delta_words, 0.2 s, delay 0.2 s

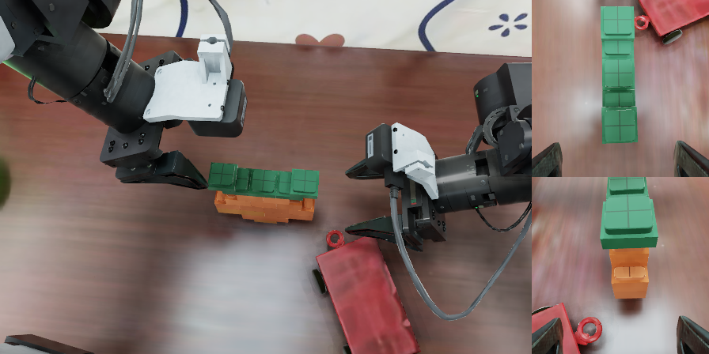R 93 470 166, -83 55 4, 8 6 99, 70. L -79 386 194, 50 86 -7, -11 -2 -99, 69. Camera 566, -3 92 39, 100 3 0

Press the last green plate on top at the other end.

R right 1 up 14 away 9 tipaway 3 tipleft 1 open 1 L right 1 up 3 near 1 tipaway 0 open 1
